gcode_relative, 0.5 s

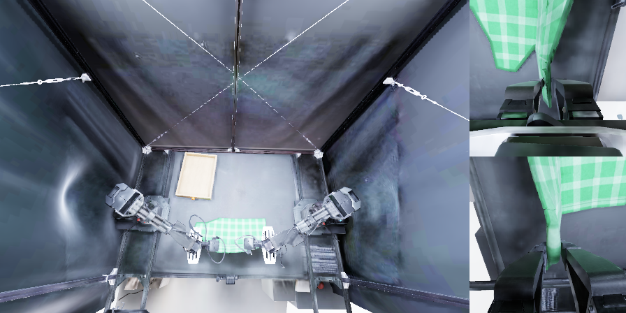R -170 -170 186, 0 -1 -100, 100 -1 0, 11. L -173 176 138, -1 1 -100, -100 -1 1, 9. Camera -213 11 1245, 44 -2 -90, 2 -100 3

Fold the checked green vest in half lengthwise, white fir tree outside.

T1 G91 G1 X-8.0 Y-0.1 Z-5.8 A0.0 B0.0 C0.0 S0.0
T2 G91 G1 X-8.4 Y-0.1 Z-6.1 A0.0 B0.0 C0.0 S0.0
